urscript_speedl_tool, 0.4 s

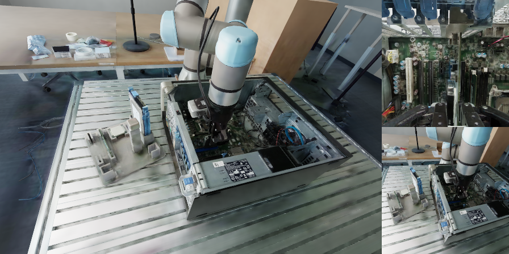R 124 414 350, 6 100 3, -30 -1 95, 16. Camera 504, 9 72 69, 99 -13 0

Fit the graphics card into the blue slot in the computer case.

speedl(in_tool([0.001, -0.005, 0.007, 0.00, 0.00, 0.00]), a=5)
rq_move(255)
